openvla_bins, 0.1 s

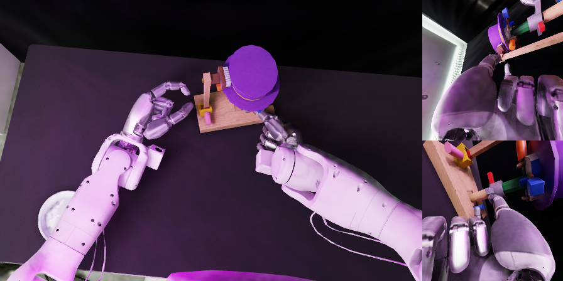R 114 -71 923, -72 -58 37, -37 -13 -92, 35, tips -49 -73 200, -45 -118 200, -24 -78 97, -4 -79 90, 16 -86 80. L -51 -93 815, 97 -24 -2, -21 -89 41, 21, tips -42 85 193, -41 114 193, -24 82 99, -5 83 92, 16 87 82. Camera 953, 0 -26 -97

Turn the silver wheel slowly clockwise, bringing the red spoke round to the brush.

130 129 128 128 128 128 100 128 128 128 128 128 128 128 128 128 128 128 128 128 128 128 128 128 128 128 128 128 60 128 128 128 128 128 128 128 128 128 128 128 128 128 128 128
